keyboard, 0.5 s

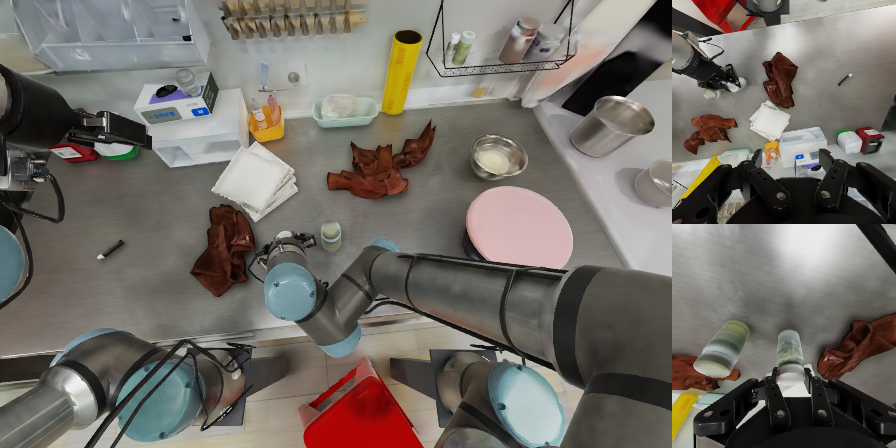R -132 635 258, -21 77 60, -94 0 -33, 43. L -345 330 301, 1 88 47, -100 -1 4, 87. Camera 746, 0 90 43, 100 0 0

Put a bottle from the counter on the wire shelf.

R> d14 r16 s11 x40 L> x1
